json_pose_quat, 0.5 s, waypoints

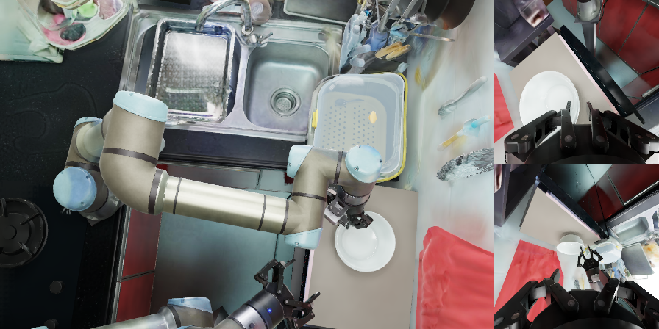R 372 -233 597, 84 -1 -54, 0 100 -1, 87. L 556 -191 437, -15 -30 -94, -20 94 -26, 35. Camera 305 -102 1660, 10 15 -98, 82 -57 0
{"right": {"position": [0.372, -0.233, 0.597], "rotation": [0.481, -0.004, 0.877, -0.006], "gripper": 0.087}, "left": {"position": [0.556, -0.191, 0.437], "rotation": [0.091, 0.091, -0.981, 0.142], "gripper": 0.035}}

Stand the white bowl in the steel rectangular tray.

{"left": {"position": [0.554, -0.194, 0.427], "rotation": [0.090, 0.091, -0.982, 0.141], "gripper": 0.036}}
